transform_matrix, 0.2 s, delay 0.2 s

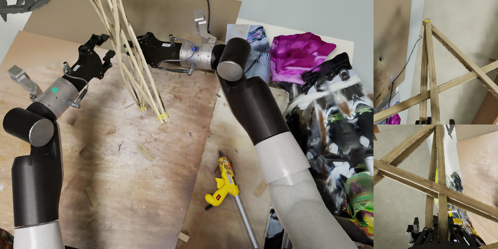R 673 -24 242, 53 81 -25, -33 -7 -94, 16. L 674 34 268, 68 -71 -19, 33 7 94, 40. Camera 169 -12 987, 35 -10 -93, -28 -96 0
right matrix: 0.783 -0.333 0.525 0.673 -0.576 -0.069 0.815 -0.024 -0.235 -0.940 -0.246 0.242; gripper: 0.016
left matrix: 0.653 0.334 0.680 0.674 0.701 0.073 -0.709 0.034 -0.287 0.940 -0.187 0.268; gripper: 0.040

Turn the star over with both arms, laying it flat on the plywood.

right matrix: 0.783 -0.333 0.525 0.673 -0.575 -0.069 0.815 -0.024 -0.235 -0.941 -0.245 0.242; gripper: 0.000
left matrix: 0.650 0.338 0.681 0.653 0.703 0.072 -0.707 0.056 -0.288 0.939 -0.191 0.283
